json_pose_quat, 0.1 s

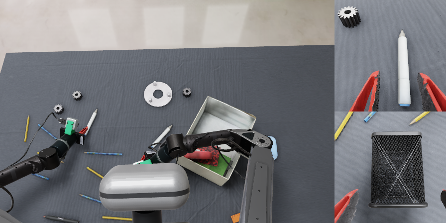R 288 30 95, -18 54 -82, 95 32 0, 89. L 514 316 54, 76 -30 -57, -36 -93 0, 39. Camera 27 -46 1208, 43 -2 -90, -5 -100 0
{"right": {"position": [0.288, 0.030, 0.095], "rotation": [0.242, -0.556, -0.776, -0.176], "gripper": 0.089}, "left": {"position": [0.514, 0.316, 0.054], "rotation": [0.085, 0.872, -0.164, 0.453], "gripper": 0.039}}

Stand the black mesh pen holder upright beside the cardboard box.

{"right": {"position": [0.286, 0.035, 0.080], "rotation": [0.244, -0.555, -0.776, -0.176], "gripper": 0.090}, "left": {"rotation": [0.085, 0.872, -0.164, 0.454]}}
